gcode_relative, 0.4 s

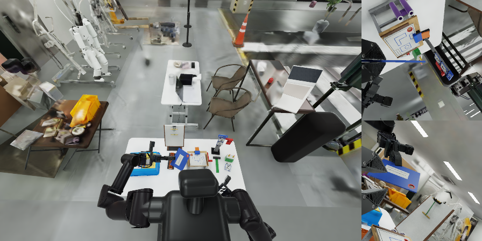R 305 -109 262, 62 77 18, 55 -26 -80, 27. L 392 110 332, 18 -91 -38, -47 -42 77, 4. Camera -81 67 1420, 62 -1 -79, 1 -100 2

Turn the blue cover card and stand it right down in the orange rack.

T1 G91 G1 X-16.5 Y28.0 Z4.9 A6.7 B2.8 C8.8 S26.2
T2 G91 G1 X-30.8 Y-13.7 Z-6.1 A-10.1 B-0.1 C-5.6 S0.0
